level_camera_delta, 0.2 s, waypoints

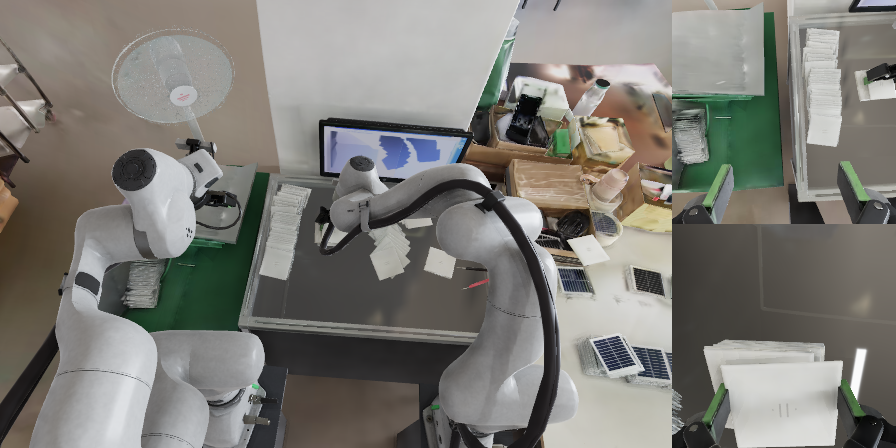R 26 1126 720, -20 98 0, 98 20 -1, 91. L -280 762 562, 4 88 48, 100 0 -9, 91. Camera 1145, 2 83 55, 100 -3 0

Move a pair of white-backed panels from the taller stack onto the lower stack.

R494507506501499504499
